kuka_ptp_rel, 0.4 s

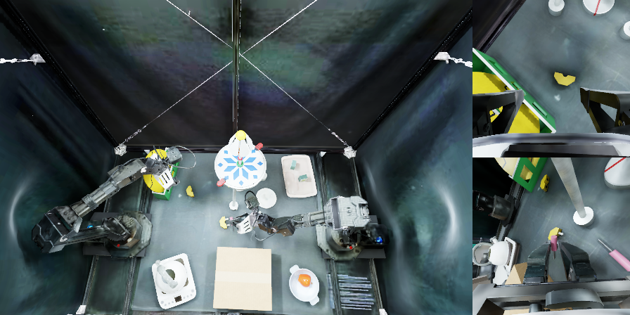R joints -2 13 41 35 -22 25, 55 5 62, 24 78 -58, 50 -61 -62, 12. L joints 48 -26 34 -6 56 14, 212 258 198, 23 -34 -91, -81 -59 1, 66. Camera -204 -2 1250, 43 0 -90, 1 -100 1

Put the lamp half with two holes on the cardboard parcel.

R: PTP_REL {A1 -0.76, A2 -0.54, A3 3.57, A4 3.51, A5 -6.66, A6 6.14}
R: GRIP(0.0)
L: PTP_REL {A1 -4.17, A2 10.47, A3 -1.51, A4 1.92, A5 0.09, A6 -0.05}
L: GRIP(66.7)
